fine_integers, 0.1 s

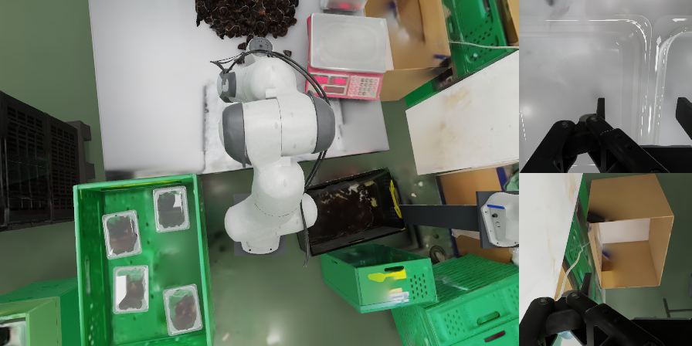R 346 -446 395, 46 0 -89, 1 100 1, 88. L 476 533 24, -2 0 -100, -8 100 0, 68. Camera 37 617 1165, 10 -9 -99, -1 -100 9
34569,-44593,39515,125,26590,72,8760,47644,53273,2405,1287,-31200,28,6763

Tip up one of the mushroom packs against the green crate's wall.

34568,-44592,39517,124,26590,72,8760,48228,53449,2732,1309,-31331,22,6832
